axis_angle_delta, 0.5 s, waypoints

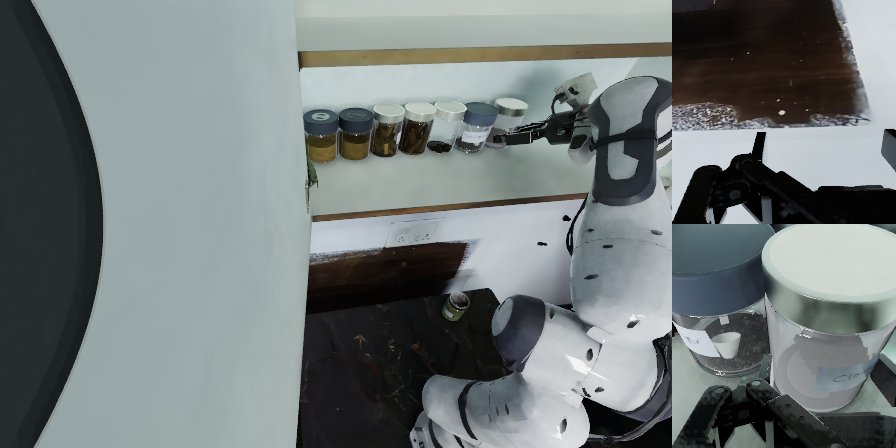R 584 -467 738, 73 47 -50, 54 -84 0, 76. L 352 364 395, 47 -2 -88, -2 100 -3, 88. Camera -86 32 1091, 69 -3 -72, -4 -100 0

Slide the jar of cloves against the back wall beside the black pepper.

right position: -0.2 -0.1 0.0; rotation: -0.98 0.01 -0.22 0.1; gripper: 8.8
